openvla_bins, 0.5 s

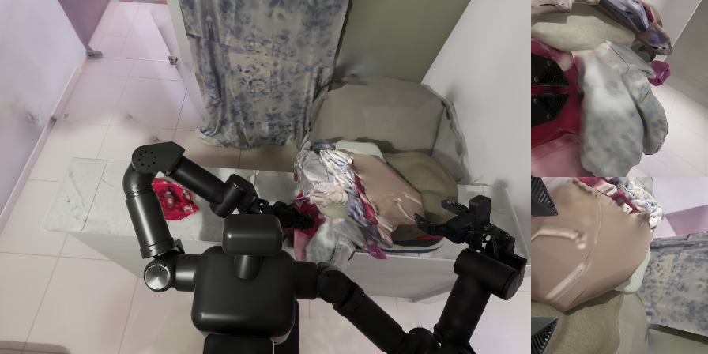R 516 99 1031, -36 -36 86, 90 -36 23, 103. L 160 162 1139, 84 23 49, -45 80 40, 8. Camera 1240, 2 -48 -88

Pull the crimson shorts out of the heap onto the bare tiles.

128 128 128 128 128 128 255 96 124 121 128 127 128 0
